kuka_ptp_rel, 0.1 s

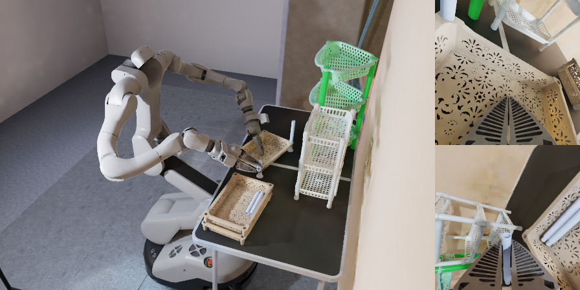R joints -82 -54 -20 -137 126 14 -50, 586 -114 195, 80 34 -49, -34 -42 -84, 16. L joints 89 60 4 -99 -86 51 -9, 519 236 19, 50 -57 -65, -20 -81 56, 0. Camera 886 -1462 1253, -28 77 -56, 94 34 0

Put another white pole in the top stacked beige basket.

R: PTP_REL {A1 -1.57, A2 -1.05, A3 2.20, A4 -0.03, A5 4.72, A6 3.45, A7 0.05}
R: GRIP(0.0)
